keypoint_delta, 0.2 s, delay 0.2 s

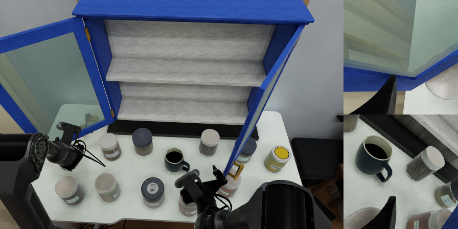R 106 751 327, 5 52 85, 81 -53 27, 99. L -423 773 462, -54 61 58, 78 61 9, 99. Camera 965, 0 79 62, 100 0 0

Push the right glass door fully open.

R505521534505496506498485505 L500500500504503500496497500
